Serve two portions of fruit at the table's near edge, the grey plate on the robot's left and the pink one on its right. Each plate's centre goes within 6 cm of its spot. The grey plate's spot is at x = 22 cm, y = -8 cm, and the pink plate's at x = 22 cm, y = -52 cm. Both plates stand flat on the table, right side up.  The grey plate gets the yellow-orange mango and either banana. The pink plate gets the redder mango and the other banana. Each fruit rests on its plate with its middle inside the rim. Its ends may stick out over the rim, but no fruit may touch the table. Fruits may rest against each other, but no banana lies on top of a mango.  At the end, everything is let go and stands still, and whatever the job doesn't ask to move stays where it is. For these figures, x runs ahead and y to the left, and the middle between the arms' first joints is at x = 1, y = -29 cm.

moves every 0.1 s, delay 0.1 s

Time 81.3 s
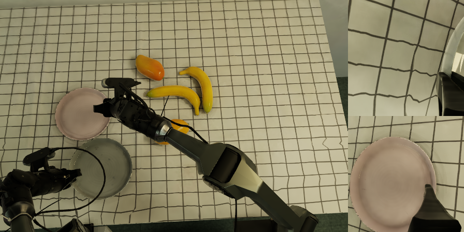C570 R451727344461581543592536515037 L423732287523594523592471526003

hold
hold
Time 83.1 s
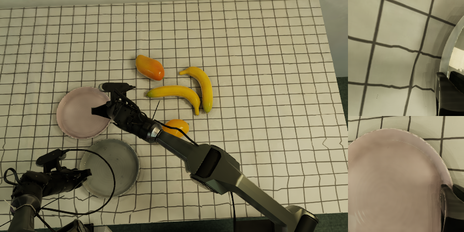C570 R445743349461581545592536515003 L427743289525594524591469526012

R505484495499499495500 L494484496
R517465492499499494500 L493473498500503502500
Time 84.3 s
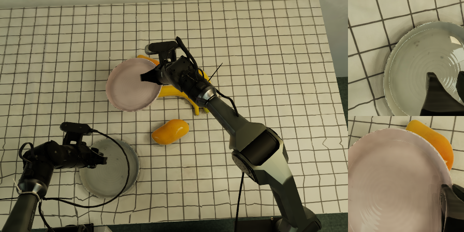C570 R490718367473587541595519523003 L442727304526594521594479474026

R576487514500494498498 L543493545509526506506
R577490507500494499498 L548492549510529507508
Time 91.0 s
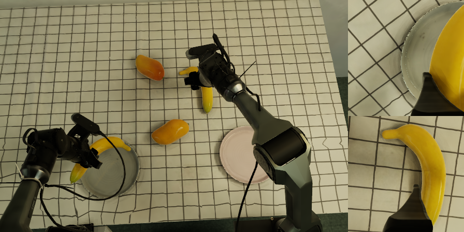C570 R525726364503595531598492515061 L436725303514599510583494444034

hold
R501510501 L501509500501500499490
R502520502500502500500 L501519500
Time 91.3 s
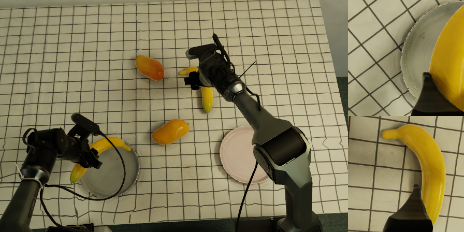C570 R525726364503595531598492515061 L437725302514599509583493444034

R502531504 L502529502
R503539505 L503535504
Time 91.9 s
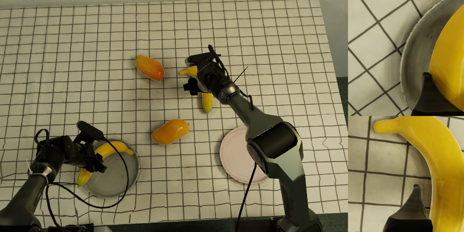C570 R525741366504595531599492514061 L437738302515598510584493446034

R505510503500501500490 L503511503
R505507502500501500490 L503508502
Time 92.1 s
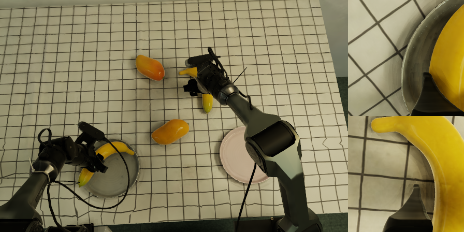C570 R525743366504595531599492514059 L437741302515598511584493446034

R505504502500501500470 L502505501500502500518
R504501502500501501475 L502503500500502500518
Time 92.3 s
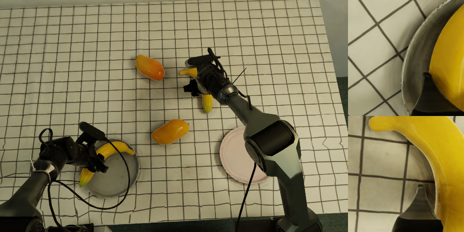C570 R525744366504595531599491514046 L437741303515598511584493446035

R505490500501501501461 L501492500500502500514
R505481498501501501466 L499483500
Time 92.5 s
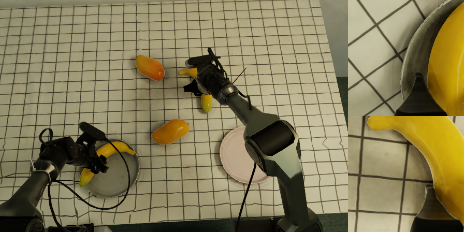C570 R525744366504595531599491514035 L438741303515598511584493446050

R511463488500502501467 L508465503501504501500
R517449478499504502467 L516450506501506501500
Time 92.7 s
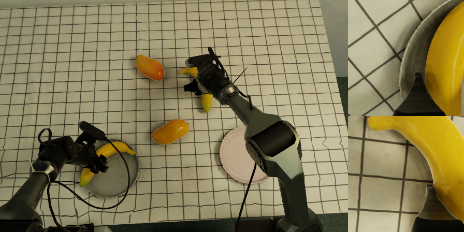C570 R525742366504595532599492514034 L438738303516598511583492445050

R528452461498507505467 L536455512501509502500
R536463448497510507490 L552465515501511502500
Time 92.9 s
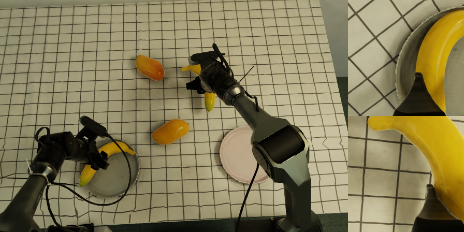C570 R528733362503595532599493512034 L442730305516598511581493442050

R542479440497512508490 L563478518502512502511
R542489438498513509490 L566488521502513502512
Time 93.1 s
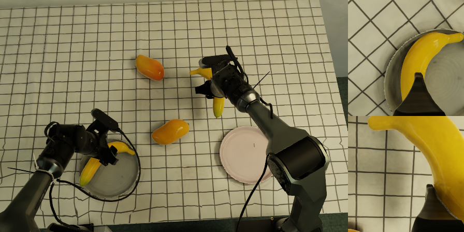C570 R535727353503596529600495507034 L451725308517598511577494436053

R541494439499514510490 L567495522502513502518
R541496439500514511490 L567498522502513502513
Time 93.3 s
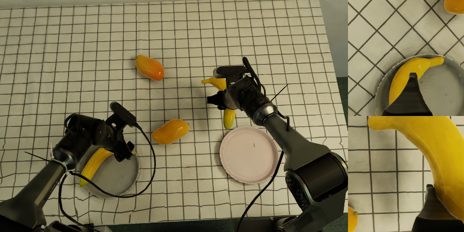C570 R543725342501596527600499500034 L462723312517598511572495430064

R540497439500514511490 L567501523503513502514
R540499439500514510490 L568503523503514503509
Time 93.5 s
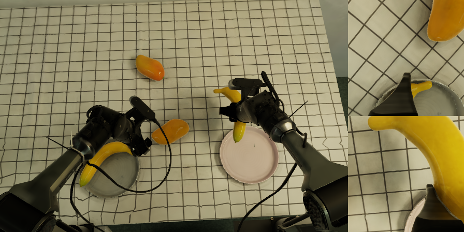C570 R550724332499596526600504491034 L474723316517598511566496425075

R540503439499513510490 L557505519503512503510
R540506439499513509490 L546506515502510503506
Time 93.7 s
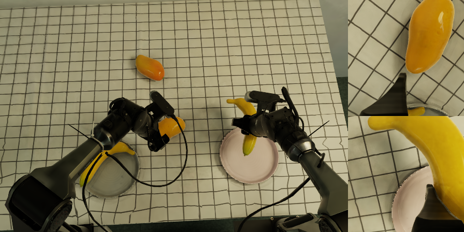C570 R558724321496597526598509483034 L485724320518598511560498420083

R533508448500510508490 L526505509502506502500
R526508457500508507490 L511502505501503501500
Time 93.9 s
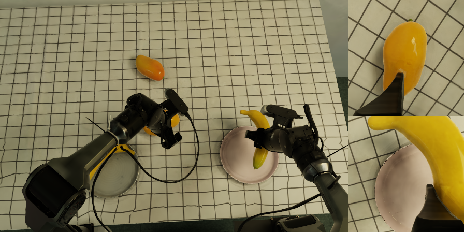C570 R566725312494596525596513475034 L492725323517598510556499417087

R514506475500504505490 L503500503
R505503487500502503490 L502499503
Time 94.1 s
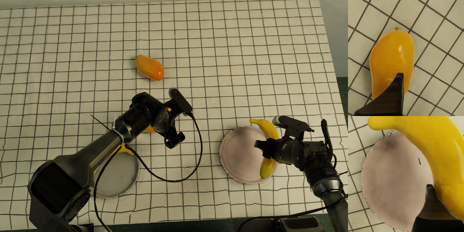C570 R570726306492596526594516471034 L494725323517598510555499417087

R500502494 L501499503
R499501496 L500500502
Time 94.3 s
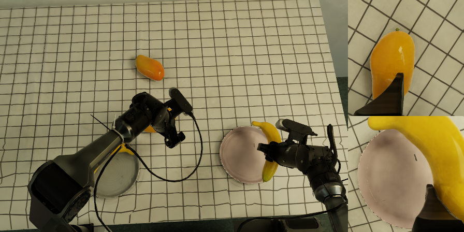C570 R571726304491596526594517470034 L494725323517598510555499417087

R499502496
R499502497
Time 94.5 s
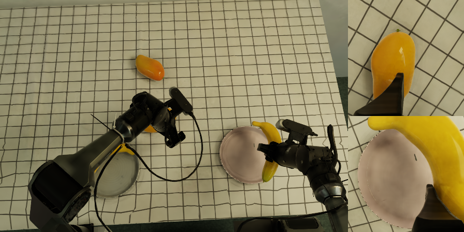C570 R571726304491596526594517470034 L494725323517598511555499416087

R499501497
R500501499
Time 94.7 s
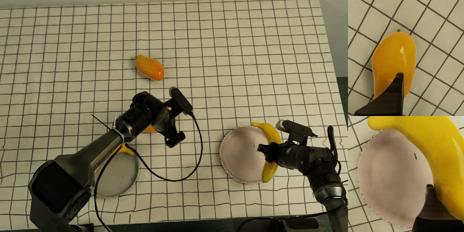C570 R571726304490596526594518470034 L494725324517598511555500416087

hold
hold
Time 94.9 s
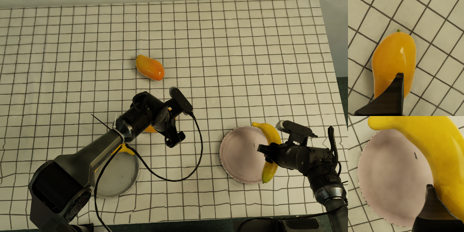C570 R571726303490596526594518470034 L494725324517598511555500416087

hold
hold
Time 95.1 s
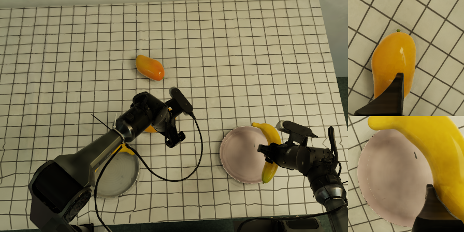C570 R571726303490596526594518470034 L494725324517598511555500416087

R497509502499499499490 L490496511
R495518504498498499490 L480493521501501501500
R494529507 L472497530
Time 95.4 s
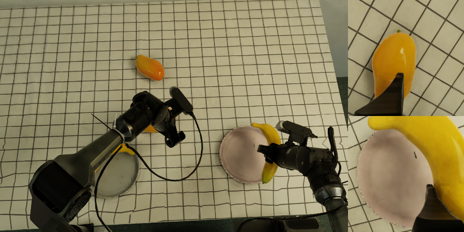C570 R571727303490596525594518470034 L493725325517598511554500416087

R494536509 L468504533501501501500
R494534509 L479515523
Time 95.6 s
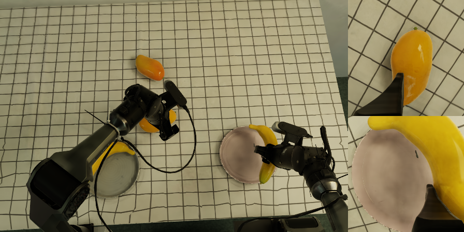C570 R570732304490597524594517471034 L488724330516598512553502415087

R494530508 L491523512
R495522507 L501530506
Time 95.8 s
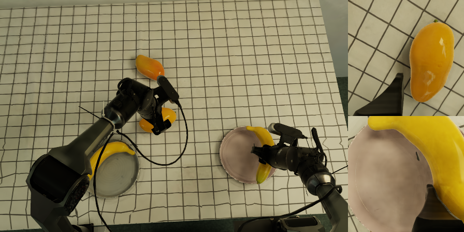C570 R569738305491597523594516471034 L484727333514598512552503415087

R497517506 L504537504
R498510504 L503536503
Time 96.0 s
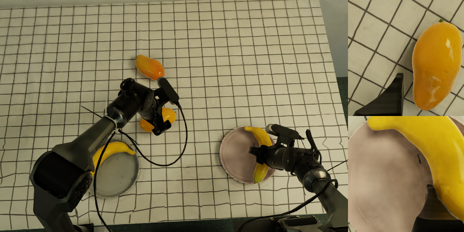C570 R569742305491597524594517470034 L484731334514598511552502415087

R498506503 L503532503
R498503502500498499519 L502523503
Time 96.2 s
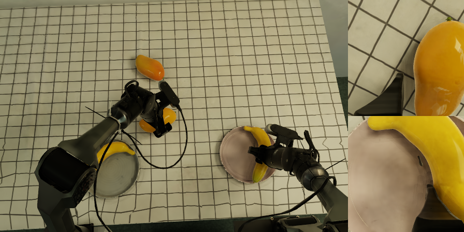C570 R568743306491597524594517470034 L484738334514598511552502415087

R498502501500498499519 L502516503
R500490500500499500516 L501510502500499498490
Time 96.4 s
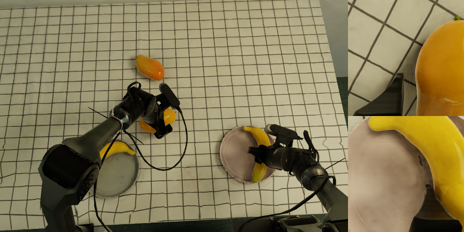C570 R568743306490597524594517470043 L485741335514598511552502415087

R502479498 L500506501500499498490
R490460507504491498500 L500503501500498499470
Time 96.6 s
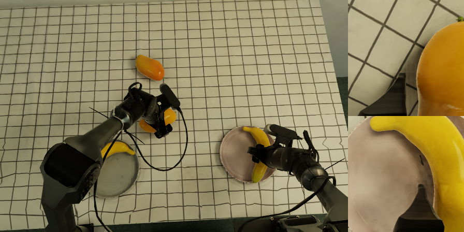C570 R568742306490596525594517471052 L485742335515598511552502414080

R480447517507482496500 L499502501500498499475
R462455534511476494500 L498491499500498499460
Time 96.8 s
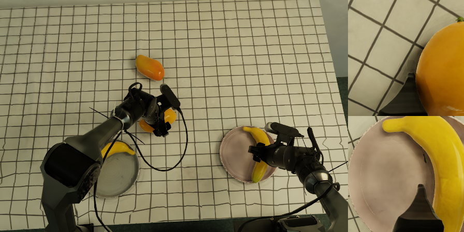C570 R566736307489596526596517476052 L485743335515598511551502414063

R448469546512473493500 L497480497500498499460
R440482553513473493507 L489461487500496499460
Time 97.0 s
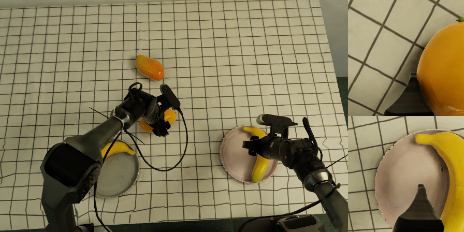C570 R559728313488595530598516492052 L485742335515598511551502414059

R438490557513474494507 L482445477500494499460
R436492559514474494509 L469448461500488499460
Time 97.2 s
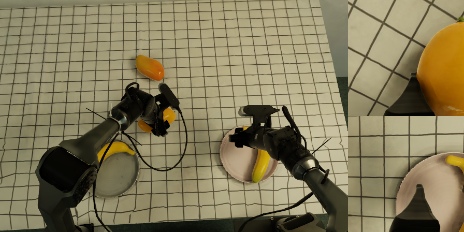C570 R549726321486593534599512508056 L484736333516598512553502415059

R435492560514473495506 L458460448499484499490
R434491560514472494508 L451478440499480500490
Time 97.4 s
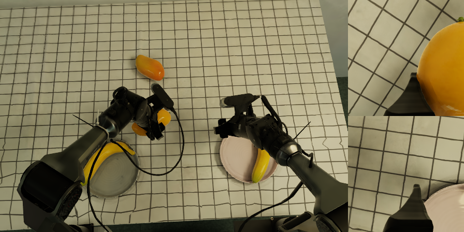C570 R538725330483591537597509523062 L479727326516598512558501419059

R434490559514472494506 L449489438499477500490
R434490559515472494509 L448498438499476500490
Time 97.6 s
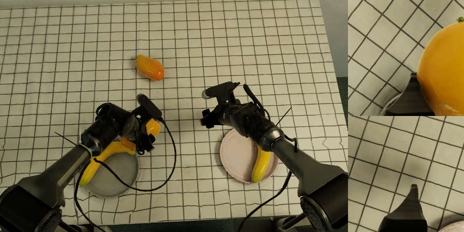C570 R527725339480589540593504538067 L472723315514598513567500426059

R434490558515472494506 L450503439500476499490
R434491557515472494508 L458506450501480499490
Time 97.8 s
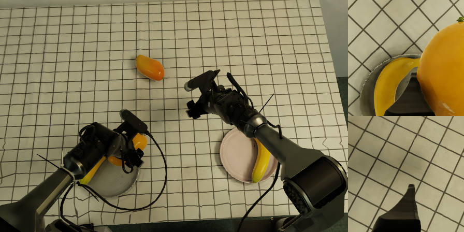C570 R516724349476587543586498552073 L463723303511598513576500435059

R434492556514472494506 L466507460502483499490
R434497553513473494508 L481504479502489499490
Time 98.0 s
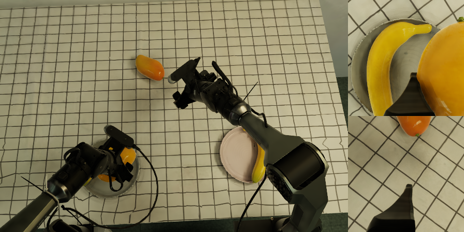C570 R505723359471583547576491564077 L456724294510598515583500444059

R435501551512473494506 L491501491502494499490
R445503542510477495506 L498499499
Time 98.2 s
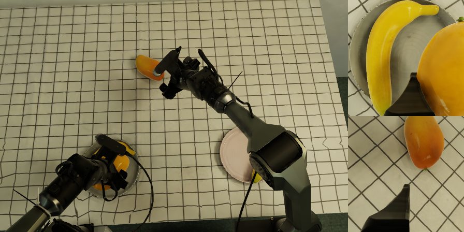C570 R493723369466581548565483574083 L453725290509598516586500449059

R454504532508481495500
R472502516504488497500
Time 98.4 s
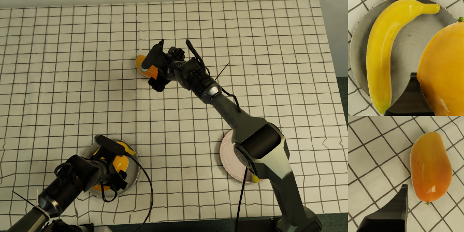C570 R485724375462579548556479580085 L453725290509598516587500450059

R486499505502494499500
R494497500
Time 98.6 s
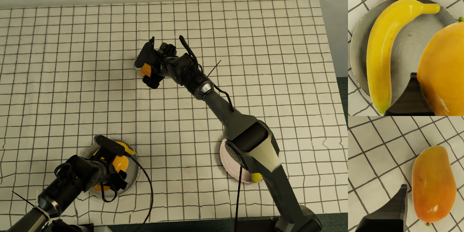C570 R479726378460579546548475584087 L453725290509598516587500450059

R496495500
R496495500
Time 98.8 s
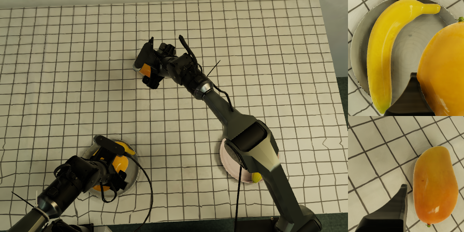C570 R479726378460579546547475585087 L453725290509598517587500450059

R497495500
R497496500
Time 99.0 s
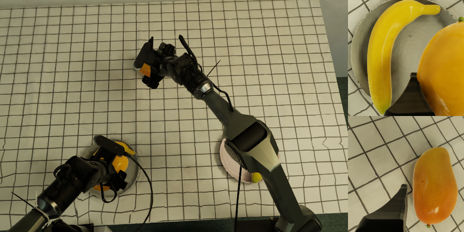C570 R479726378459579546547475585087 L453725290509598517587500450059

R498498499
R498498499
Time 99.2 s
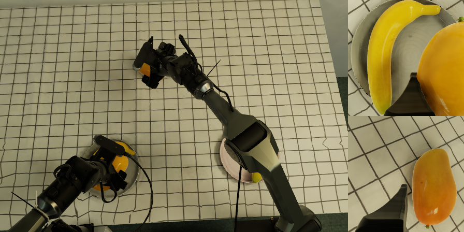C570 R478726379459579546547475584087 L453725290509598517587500450059

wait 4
R497508503 L499510501499501500490
R494517507499499500500 L499519503
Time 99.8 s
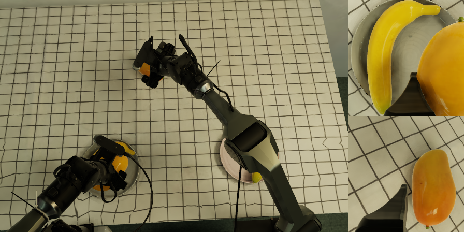C570 R478725379459578547547475584087 L453725290510598517587500450059

R494528511 L500530504499502500490
R494536512 L501537505
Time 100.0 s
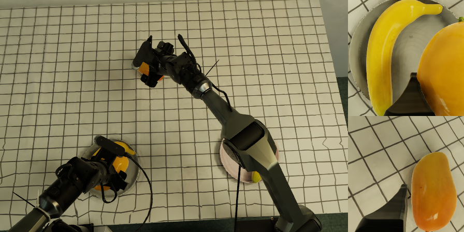C570 R477727380458578547547475585087 L453728290510598518586501449059

R496535510 L501536504
R497531510 L502532504
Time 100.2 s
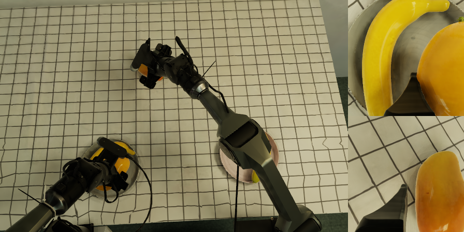C570 R475734382458579545546475585087 L453734291509598517585501448059

R499521509 L502524503
R500513508 L501518502
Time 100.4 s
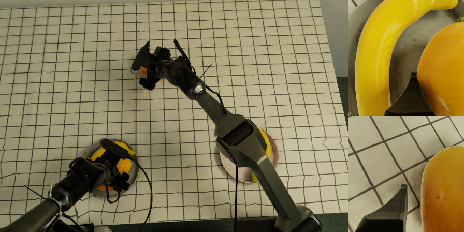C570 R475739383458579545546476585087 L453739291510598517585501448059

R502507506501500501489 L500511501
R503504504501500500489 L499507500
